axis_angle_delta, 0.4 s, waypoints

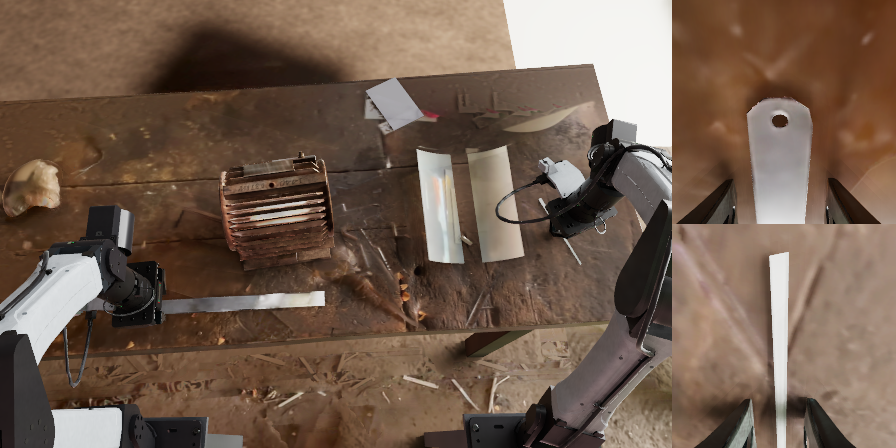R 361 -421 14, 2 -1 -100, 38 -92 2, 27. L 219 304 14, 1 -11 -99, 100 6 1, 44. Camera 5 9 872, 39 -1 -92, -1 -100 1

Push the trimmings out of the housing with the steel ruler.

right position: -0.3 0.0 -1.0; rotation: 0.00 0.92 -0.39 1.0; gripper: 2.6
left position: -0.1 0.0 -0.7; rotation: 0.88 0.15 -0.46 1.1; gripper: 3.8
